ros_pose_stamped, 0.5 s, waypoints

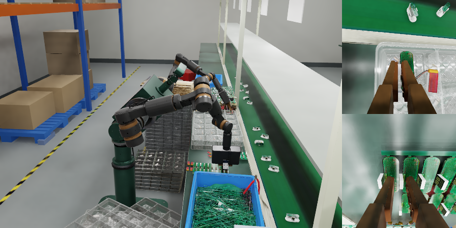R 604 -165 27, 0 21 -98, -100 -2 -1, 12. L 662 540 135, 52 -12 -85, 5 -98 17, 3. Base. Camera 511 -1615 865, -12 93 -34, 99 13 0
right_pose: {position: {x: 0.6038, y: -0.1647, z: 0.0274}, orientation: {x: -0.712, y: 0.694, z: 0.074, w: 0.077}}
right_gripper: {position: 0.0119}
left_pose: {position: {x: 0.6623, y: 0.5399, z: 0.1353}, orientation: {x: 0.960, y: 0.047, z: 0.267, w: 0.078}}
left_gripper: {position: 0.0031}
base: {forward: 0.0000, left: 0.0000, turn_left: 0.000}

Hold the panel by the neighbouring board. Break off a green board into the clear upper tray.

right_gripper: {position: 0.0112}
left_pose: {position: {x: 0.6610, y: 0.5402, z: 0.1039}, orientation: {x: 0.960, y: 0.047, z: 0.264, w: 0.078}}
left_gripper: {position: 0.0000}
base: {forward: -0.0001, left: 0.0000, turn_left: 0.000}
